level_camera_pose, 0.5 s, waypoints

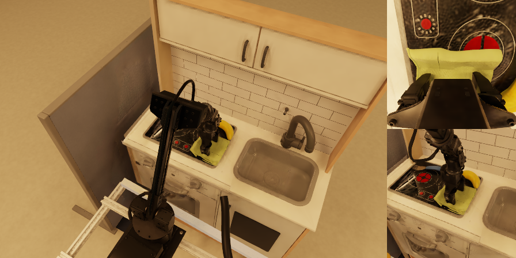R 55 786 561, 2 100 4, 47 -5 88, 56. Camera 811, 0 78 62, 100 0 0
R514696390502600504547495588056

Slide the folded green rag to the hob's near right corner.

R514690390501600502547497588056
